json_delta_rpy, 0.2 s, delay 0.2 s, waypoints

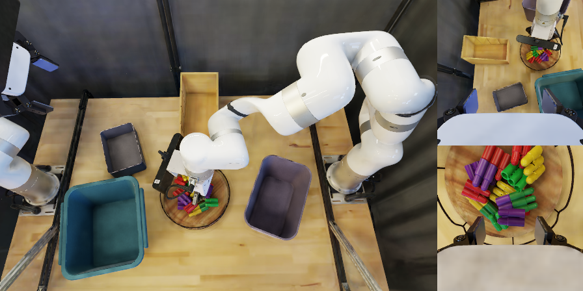R -49 -41 121, 0 0 -100, 95 -32 0, 67. L 48 248 518, 15 -49 -86, -99 0 -17, 89. Camera -320 -88 991, 43 0 -90, -4 -100 -1

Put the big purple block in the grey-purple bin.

{"right": {"position": {"x": -2.1, "y": -3.9, "z": -18.0}, "rotation": {"roll": 0.1, "pitch": 0.3, "yaw": 0.6}, "grip": 0.74}}
